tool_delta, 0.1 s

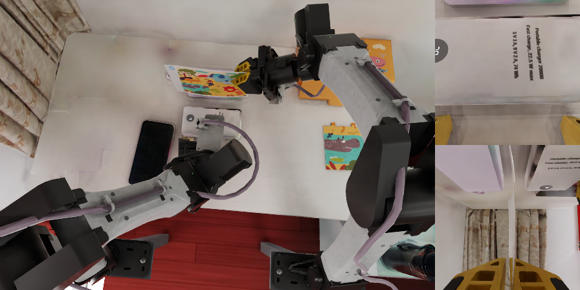R 42 569 301, -85 52 7, -8 1 -100, 2. L -18 675 185, 4 75 66, 100 1 -8, 86. Camera 698, 0 97 26, 100 0 0

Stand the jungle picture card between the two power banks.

R520496512499501502498 L498500499500500500501
